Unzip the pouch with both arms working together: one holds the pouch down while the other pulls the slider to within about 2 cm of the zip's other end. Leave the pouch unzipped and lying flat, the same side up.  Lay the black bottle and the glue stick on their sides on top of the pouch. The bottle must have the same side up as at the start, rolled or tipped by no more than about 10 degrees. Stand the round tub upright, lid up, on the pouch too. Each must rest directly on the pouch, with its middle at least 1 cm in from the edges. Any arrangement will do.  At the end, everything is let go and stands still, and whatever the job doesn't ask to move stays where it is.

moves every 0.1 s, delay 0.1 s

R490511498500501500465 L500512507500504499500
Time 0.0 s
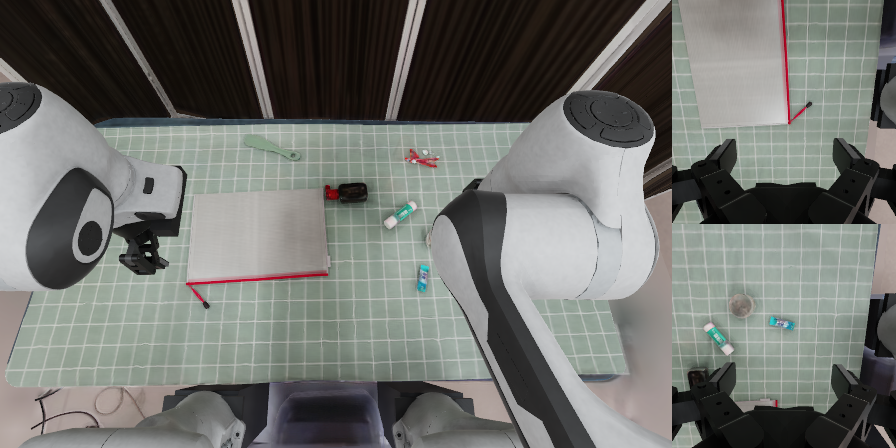C571 R556646290501600498500498400085e554561173 L431647294500600498500498400085e429560178

R479521496500502500465 L500523514500508498500
R481519497500502500469 L500521513500505498500
R483518498500503500479 L501518512500506498500
R482519498500505500489 L502517512500510497500
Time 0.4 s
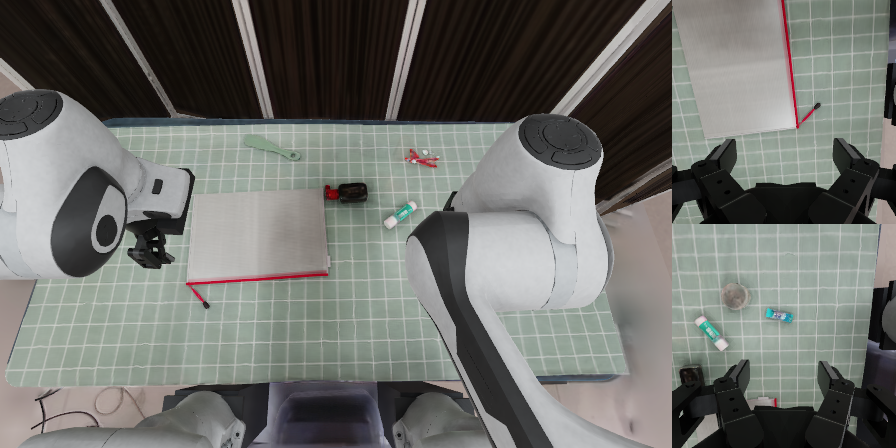C571 R549653288501600498496498400052e553561173 L431654298502600498490498401085e428557186

R474528496501506500500 L501527516500511496500
R483517498501504500500 L500519512500506497500
R486514498500503500500 L501515511500506498500
R481518498500505500500 L501517512500510497500
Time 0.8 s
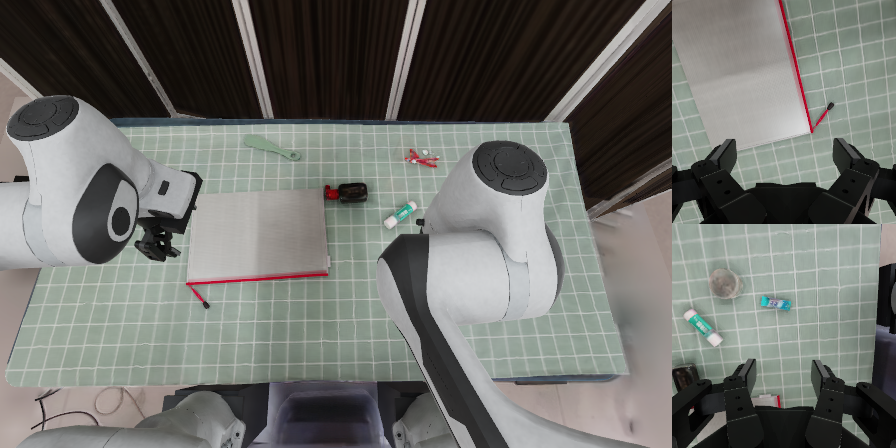C571 R541661287501600498489499401050e553560175 L431662303505600498477499403085e427555195

R473528496500505500500 L501527517499511496500
R484518498501503500500 L500518512499506498500
R486515498500504501500 L501513511499506498500
R480519497500505501500 L501517512500510497500
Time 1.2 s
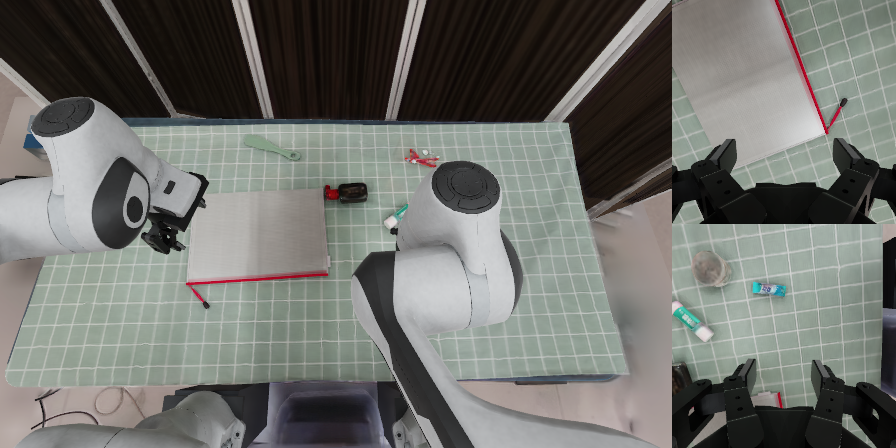C571 R534669286500600499483499401050e552558180 L431670308508600496465499406085e426553207

R473528495500505500500 L500529515499511496500
R483518498501504499500 L501519512499506498500
R485515499500504500500 L502514510499506498500
R481519498500505501500 L501517511499510497500
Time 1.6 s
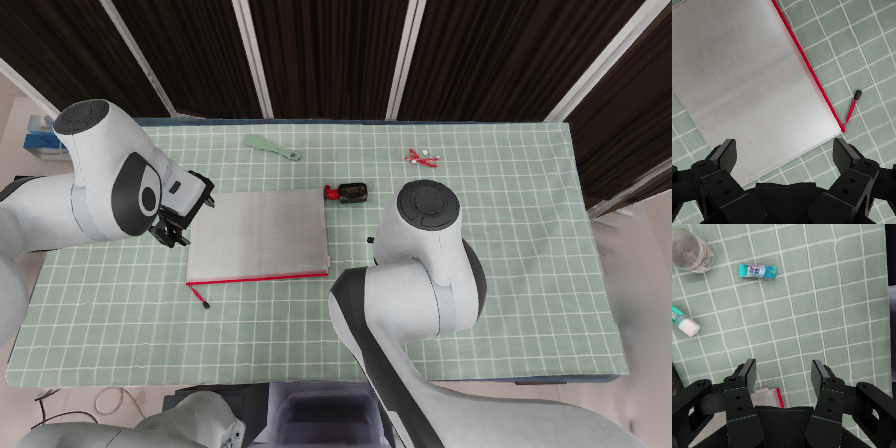C571 R526678284501600499476499403050e551556186 L431679313511599493453499412085e427554218

R473528495500505500500 L500529514498511496500
R484517497501503500500 L500520512499506498500
R483513498500503500500 L501515510499506498500
R479516498500505500500 L501518509499510497500
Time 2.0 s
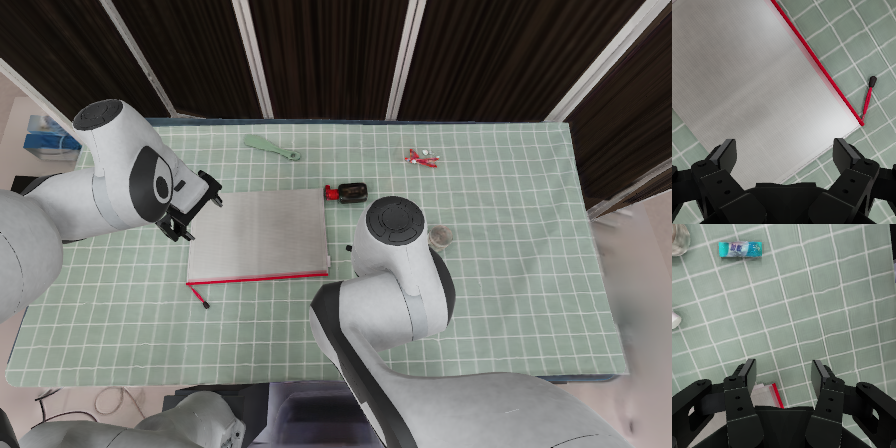C571 R518686283500600499471499404050e548555194 L431687317513599490442499419085e429556230

R470525496500506500500 L500530512498511497500
R481516498500504500500 L500520510499506499500
R482511499500503500500 L501516508499506498500
R476512499501505500500 L501518507499509497500
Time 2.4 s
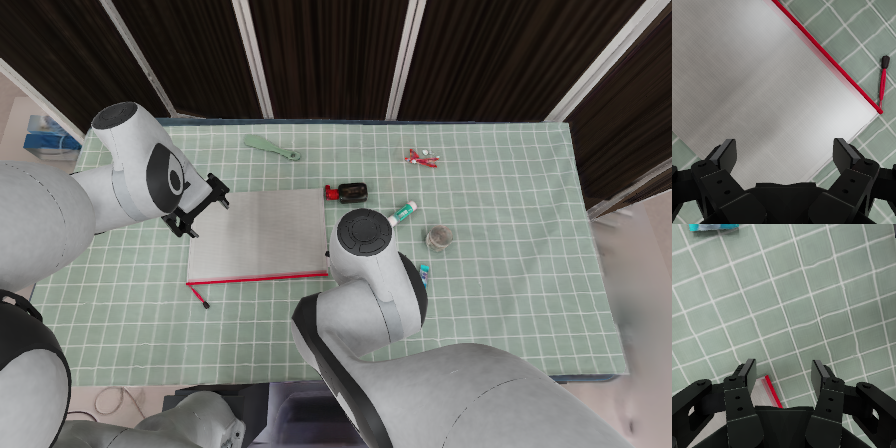C571 R509693282500600499464499407050e545554204 L431696320514598486432499427085e430559241

R467519496500506500500 L500531508498511497500
R481513498500503500500 L501521507499507499500
R481508501500503500500 L501512505499503499500
R474508499501505500500 L500511503499504498500
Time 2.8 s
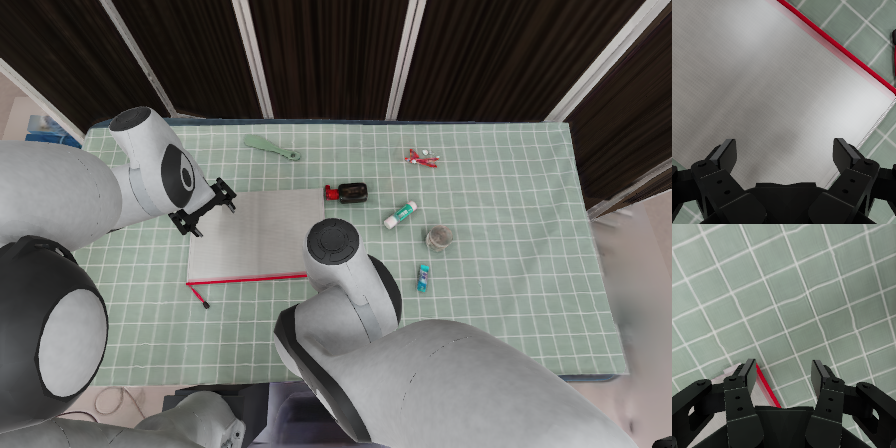C571 R499698281500600499458499409050e542554213 L431705323515597482424499435085e432563250

R463513496500505500500 L500520503499505498500
R479508499500503500500 L501516504
R481505502500504500500 L501504503
R473504499500505500500 L500497501
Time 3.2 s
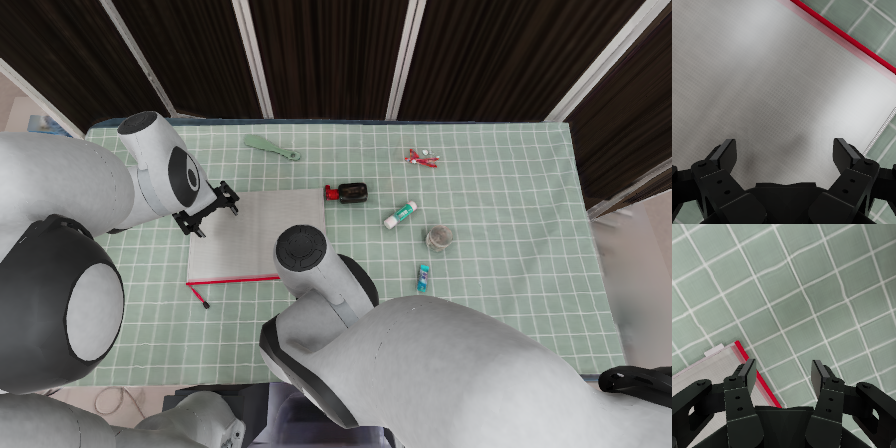C571 R488701280500600499452499412050e540556222 L431711323515597481421500438085e432565254

R461507496500505500500
R477505500500504500500
R480504501500504499500
R473504498500505499500
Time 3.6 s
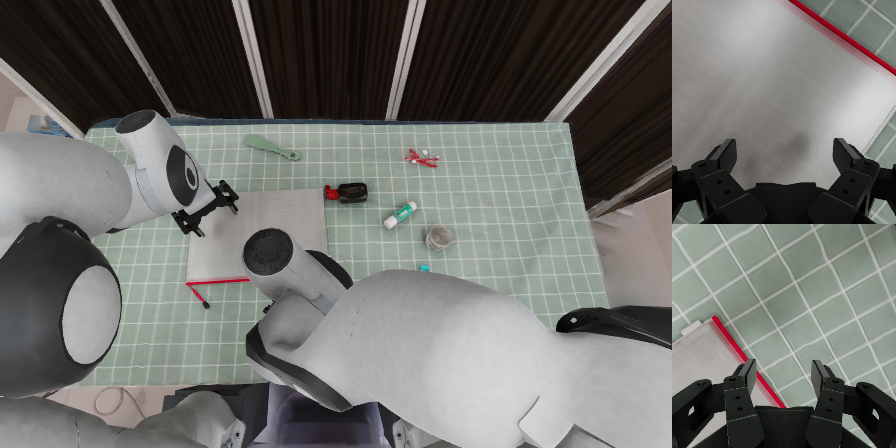C571 R477703279500600499446500416050e538558230 L431710323515597481421500438085e432565253

R461505496500505500500
R478503500500503500500
R482503501500503499500
R474503499500505499500
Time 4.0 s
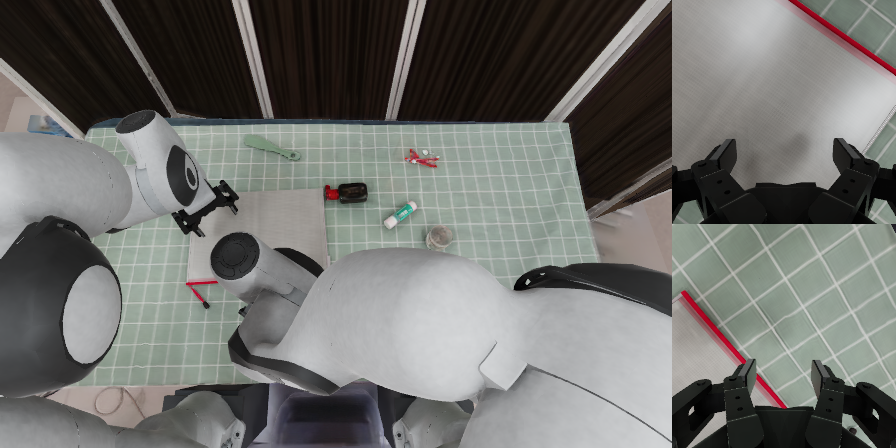C571 R466705278500600500441500419050e535561237 L431710323515597481421500438085e432565254

R461504496500506500500
R477503500500503500500
R481502502500503499500
R473502499500505499500
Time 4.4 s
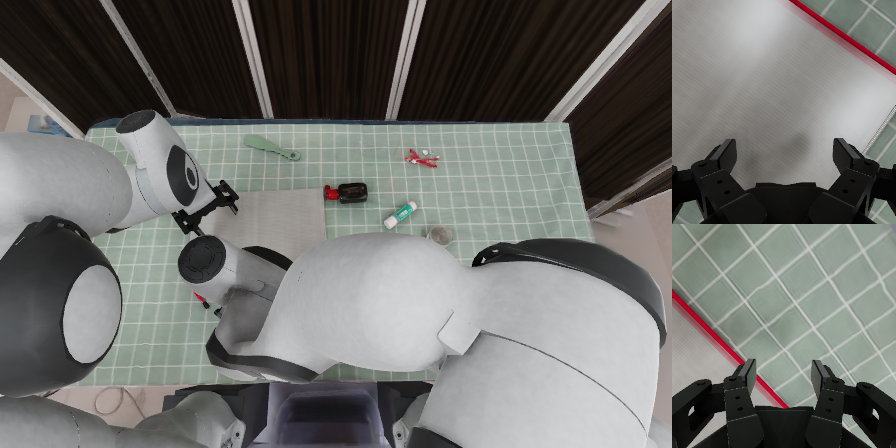C571 R454706278500600499436500423050e530564241 L431710323515597481421500438085e432565254

R460503496500506500500
R477503499500503500500e482507499
R482503502501503499500e482505495
R477501499500504500500
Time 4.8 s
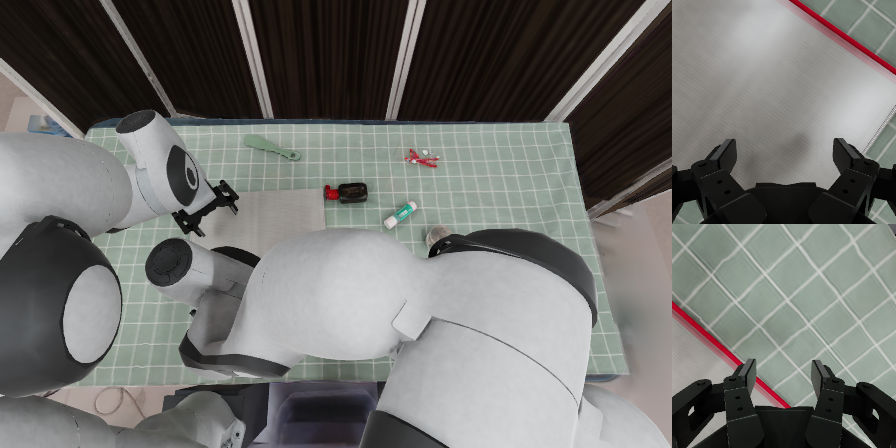C571 R443707277500600500431500427050e524568244 L431710323515597481421500438085e432565254

R470501496500504500500
R479503501500504499500
R488502503e485504492
R489501499e485502487
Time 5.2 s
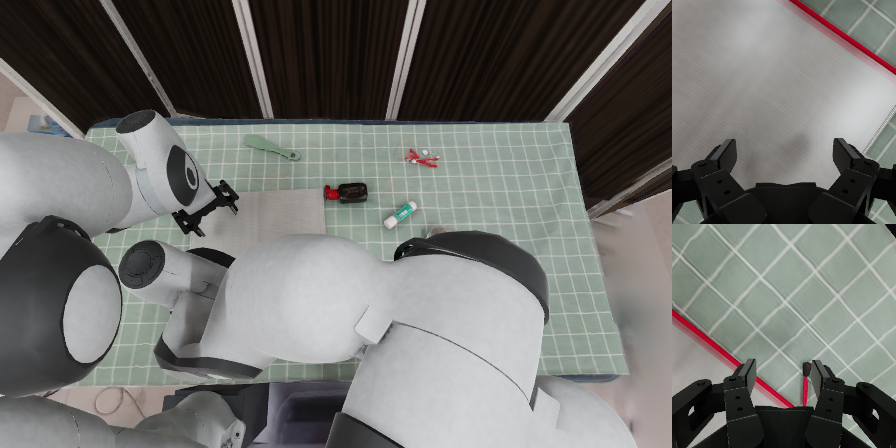C571 R433707277501600500428501431050e518570243 L431710323515597481421500438085e432565254

R489500497
R490500500
R493502503500501500500
R492502501e489503492
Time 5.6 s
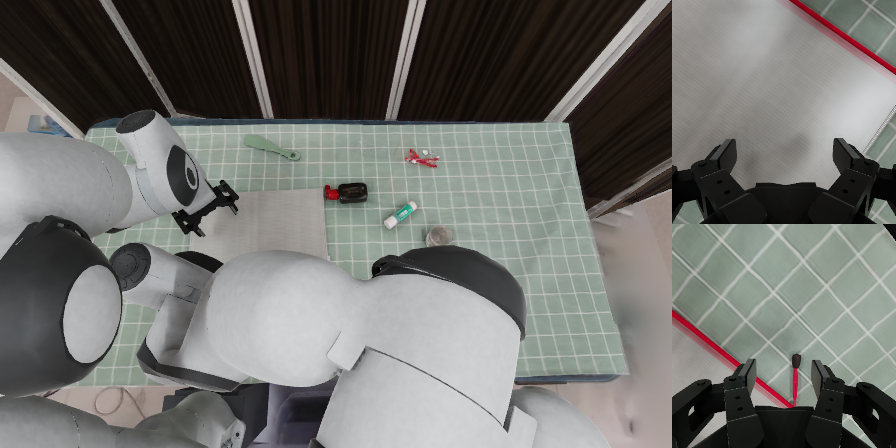C571 R429707276500600500428500431050e514571240 L431710323515597481421500438085e432565254

R492501499e488502488
R491500498
R494501500
R498502503
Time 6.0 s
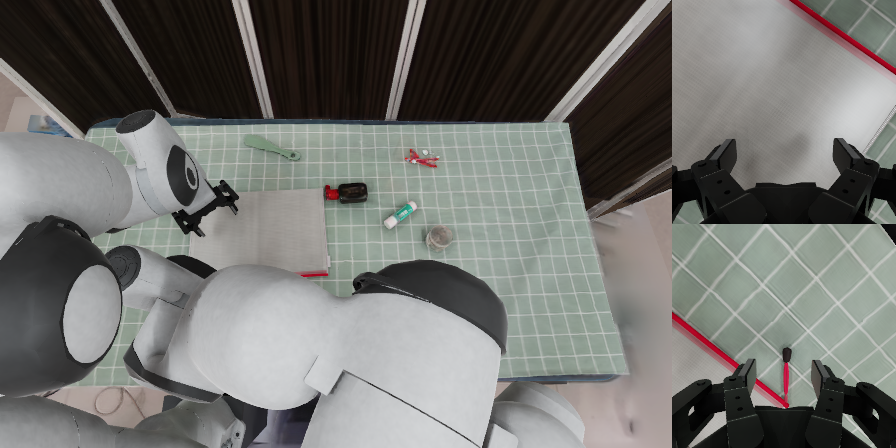C571 R426707275500600500427500431050e511572237 L431710323515597481421500438085e432565254

Re496501496
Re497500495
hold
hold
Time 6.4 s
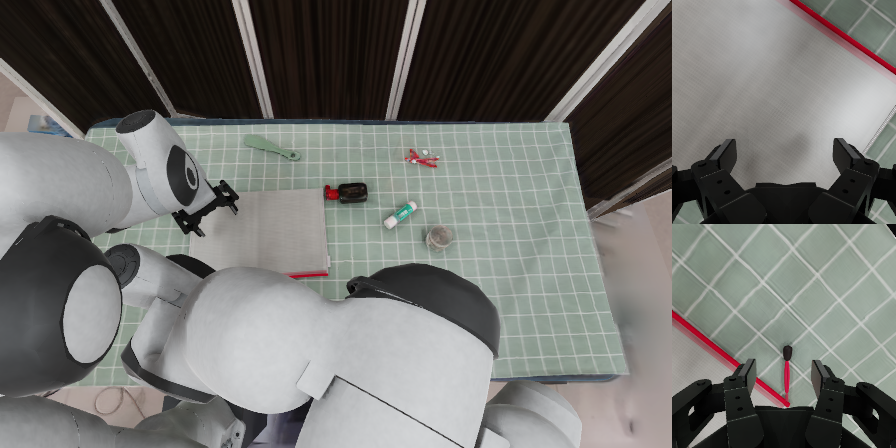C571 R426707275500600500428500431050e510573237 L431710323515597481421500438085e432565254

hold
hold
hold
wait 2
R499511499500501500480 L500509498
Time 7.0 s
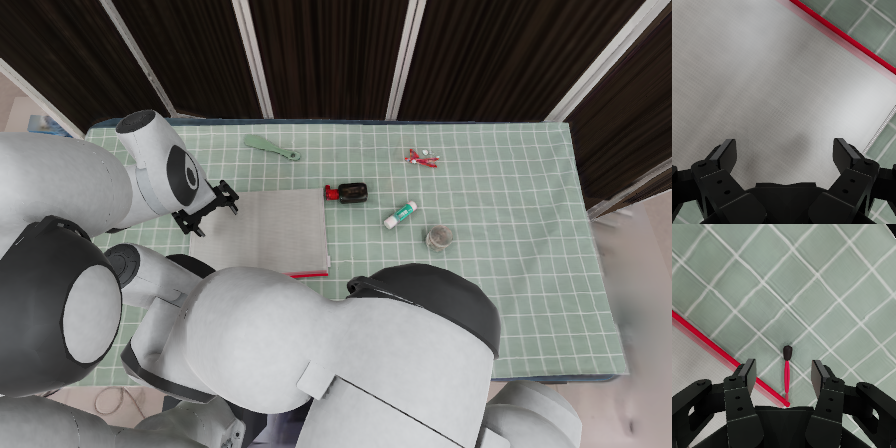C571 R426707276500600500427500431050e509573237 L431710323515597481421500438085e432566255

R499519498500501500480 L499517497
R497522498500500500484 L499519497
R497516500500500500493e486508493 L499513499
R498510501e487506489 L500508500
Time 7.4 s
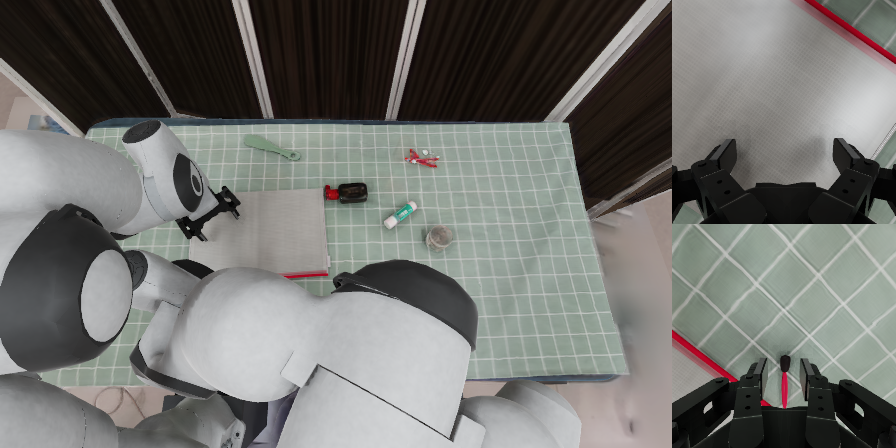C571 R426715275501600500427501432030e506576238 L431717322515597481421500438085e432568258

R498510499 L500508500
R499511500 L500508500
R500509503 L500506501
R498506501e492504492 L500503501
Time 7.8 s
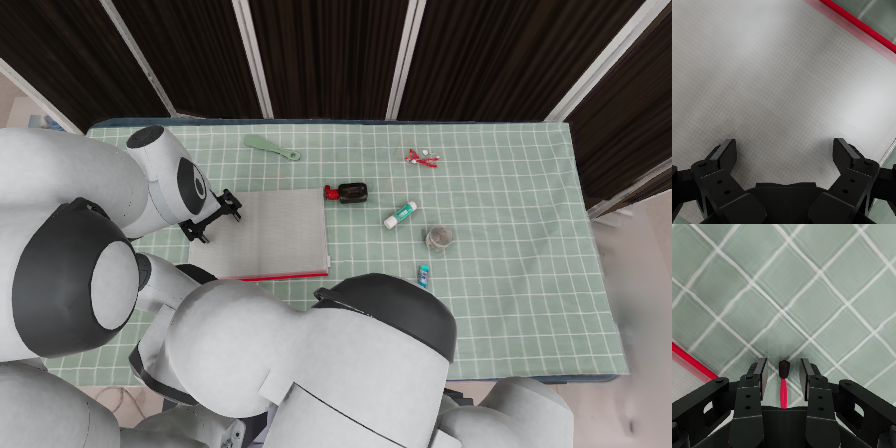C571 R426718275501600499427500432030e503578235 L431720322515597481421500438085e432569260

R498505500e492503489 L500504500
R498505499 L500506500
R500505501 L500507500
R501504503 L500508500
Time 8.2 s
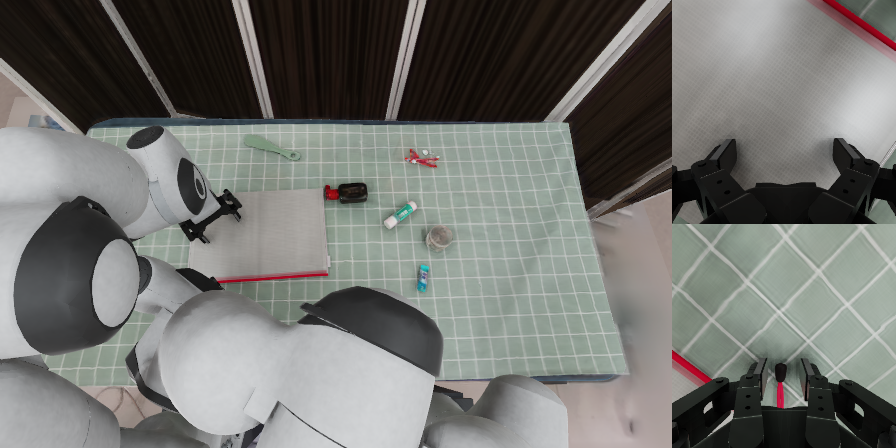C571 R425719274501600499427500432030e501578233 L431720322516597481421500438085e432569260

R500504502 L500508500
R500504502e496502495 L500508500
R500504502e496502495 L500507500
R500504502 L500507500
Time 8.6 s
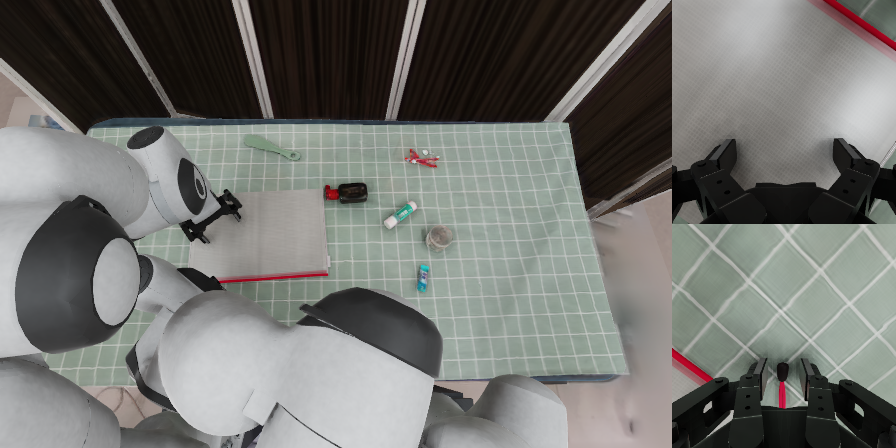C571 R425719274501600499427500432030e501579233 L431721322516597481421500438085e432570260

R500504502 L500507500
R500504502 L500507500
R500504502 L500507500
R500504502 L500507500
R500501502501500500470 L500505500
R500499502501500500470 L500503500
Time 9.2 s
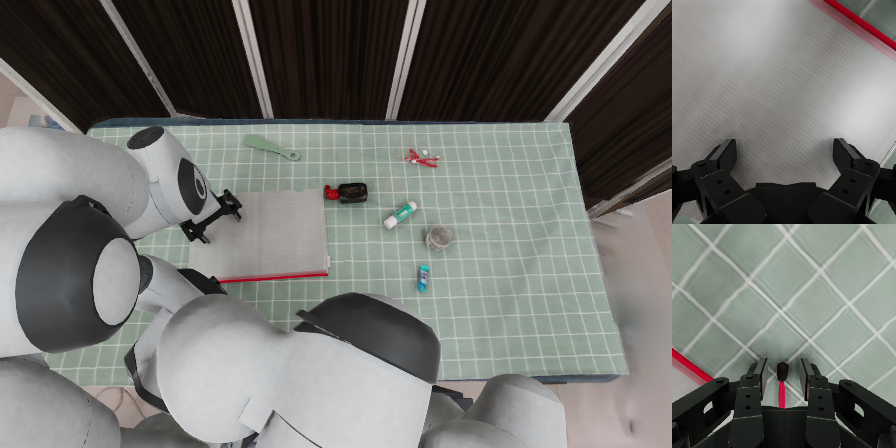C571 R425719274501600500427500432027e500579232 L431721322516597481422500438085e432570260

R499499501500500500473 L500503500
R500500500500500500484 L500503500
R500500500500499500491 L500503500
R500500500500499500491 L500503500
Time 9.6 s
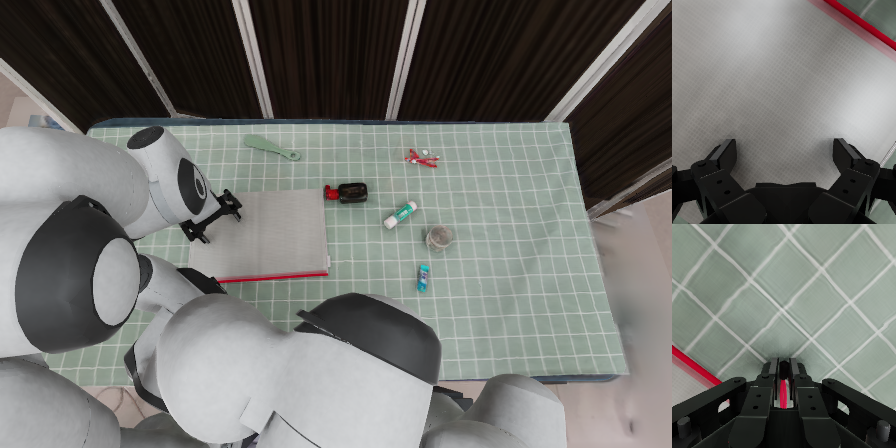C571 R425719275501600500427500432010e500578232 L431721322516597481422500438085e432570260

R500500500500499500491 L500503500
L500503500
L500503500
L500503500
R505499500 L500503500
R510497501 L500503500
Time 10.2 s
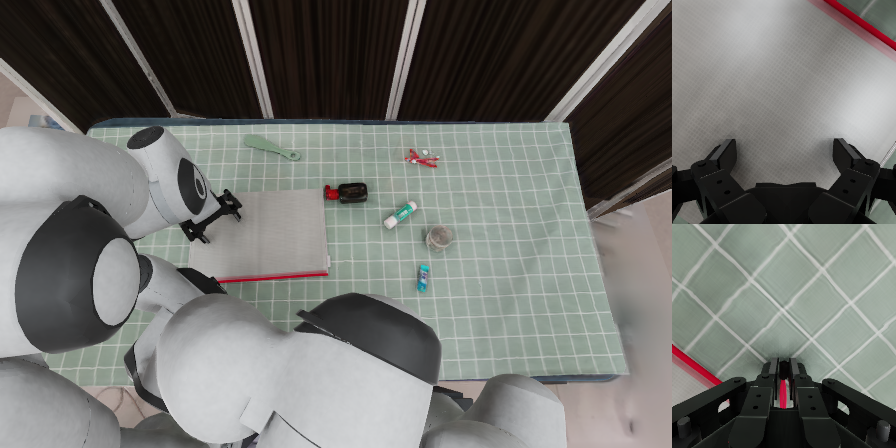C571 R425719275501600500428500431010e501578232 L431720322516597481422500438085e432570260

R520496501 L500504500
R526496501 L499504499
R531497501 L499504499
R534498501e514486493 L498504499
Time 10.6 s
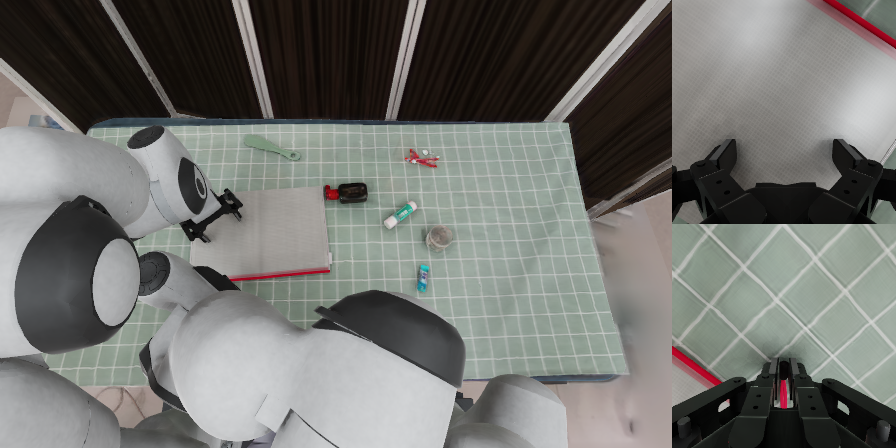C571 R435718276501600500428501431010e505575232 L431720323516597481422501438085e432569260

R524498500e509491493 L498504499
R523498500 L498504499
R527498500 L498504498
R531498500 L498504499
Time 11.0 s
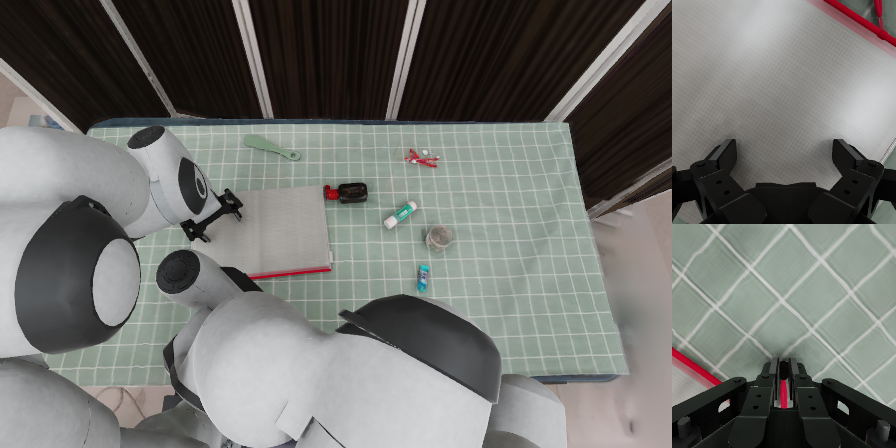C571 R446718277501600500428501431009e509571231 L431720323516597481422501438085e432570260

R532498500 L498504499
R531499500 L498504499
R529499499 L498504499
R531499499 L498504499
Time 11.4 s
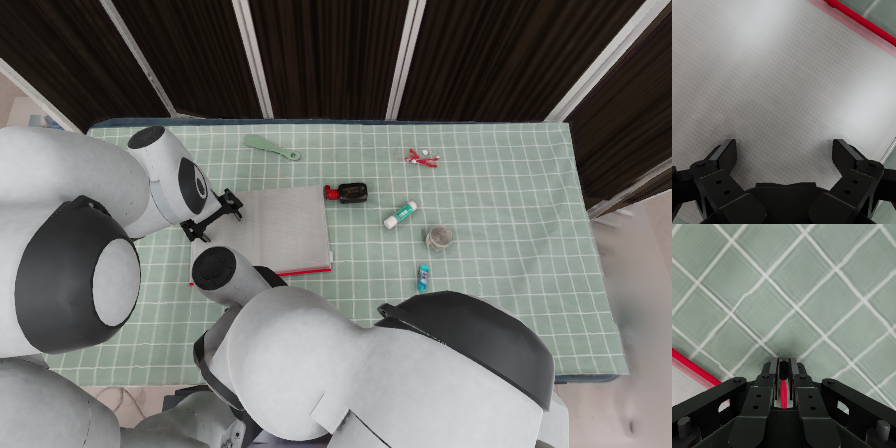C571 R460718278501600500428501431009e515567231 L431720323516597481422501438085e432570260

R532499499 L498504499
R530498498 L498504499
R531498498 L498504499
R532499498 L498504499
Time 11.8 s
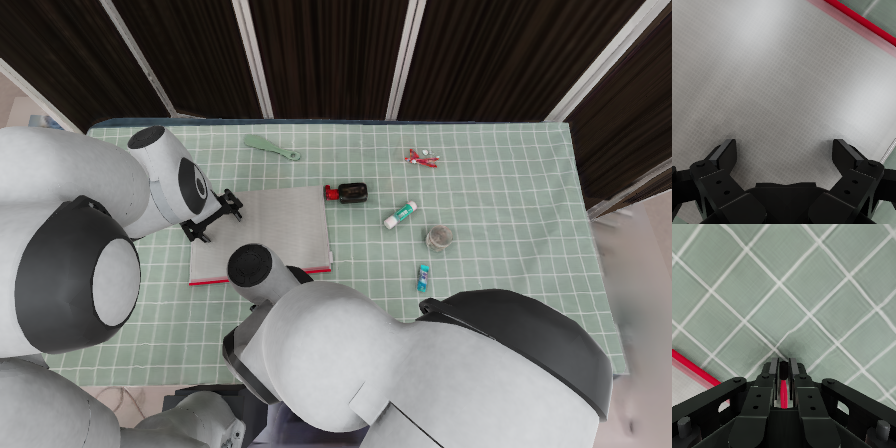C571 R472718278501600500428501431009e520564231 L431720322516597481421501438085e432570260

R530499498 L498504499
R531499498 L498504500
R532499498 L498504500
R531500499 L498504500
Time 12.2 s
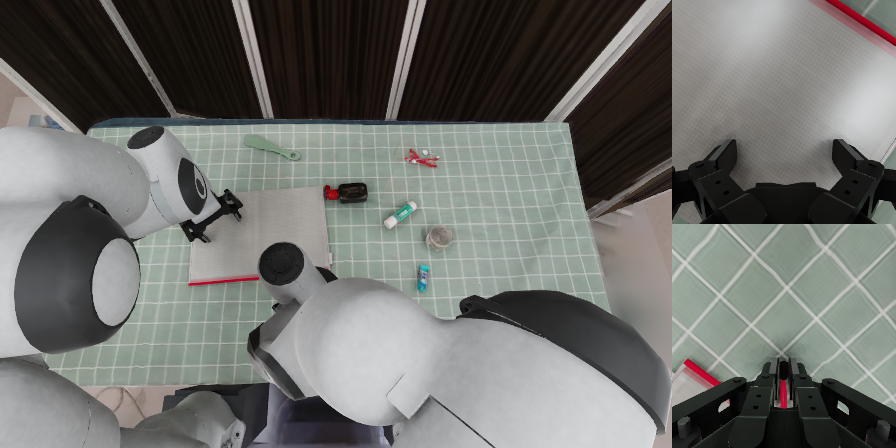C571 R485718279501600500428501431009e525562231 L431720322516597481421501438085e432570260

R532500499 L498504500
R529500498 L498504500
R530500498 L498503500
R517499498 L499503500
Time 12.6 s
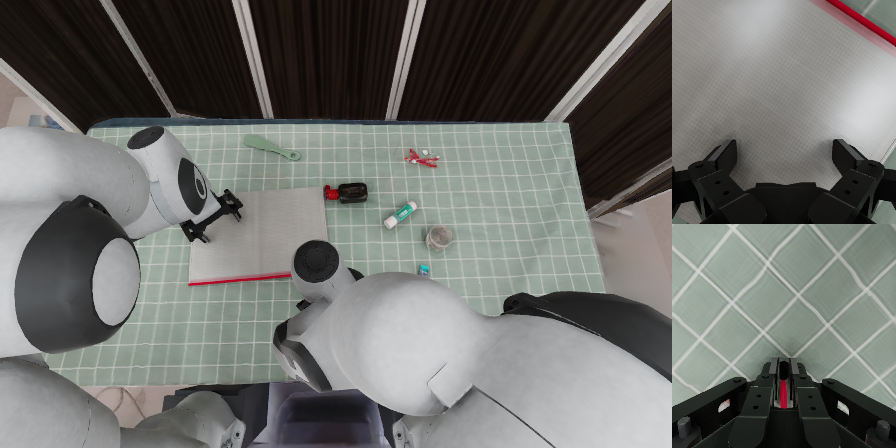C571 R497718280501600500428501431009e530560231 L431721322516597481421501438085e432570260

R513500498 L499503500
R513501498 L499503500
R517502498 L499503500
R515502498 L499503500
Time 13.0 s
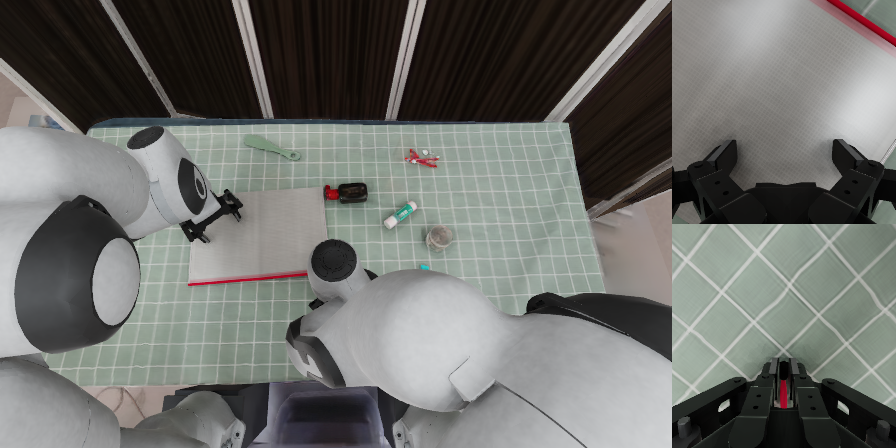C571 R502718280501600500428501431009e532560232 L431721322516597481421501438085e432570260

R509501498 L499503500
R508501498 L499503500
R508501498 L499503500
R510501498 L499503500
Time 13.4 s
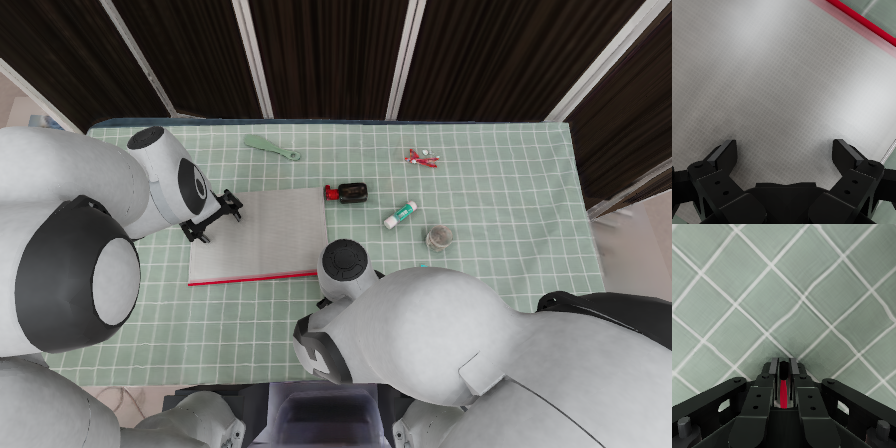C571 R505718280501600500428501431009e534559232 L431721322516597481421501438085e432570260

R509501498 L499503500
R508501498 L499503500
R505501498 L499503500
R502500497 L499503500
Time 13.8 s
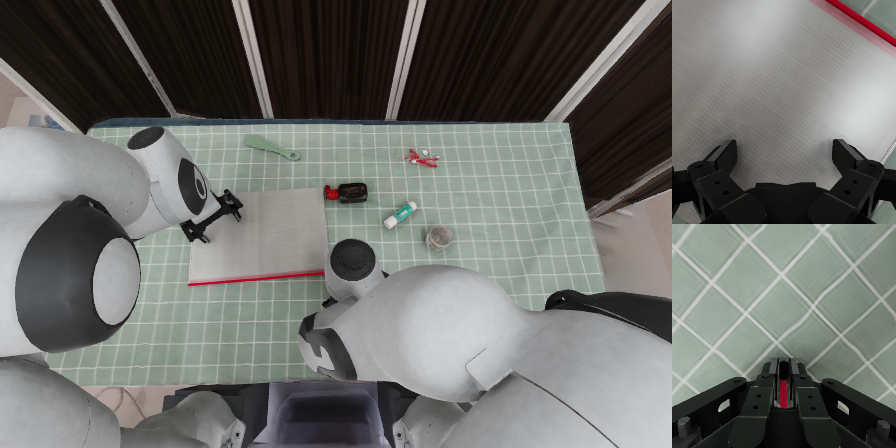C571 R508719280501600500428501431009e534559232 L431721322516597481421501438085e432570260

R501500497 L499503500
R501500497 L499503500
R501500497 L499503500
R501500498 L499503500
R501500498 L499503500
L499503500
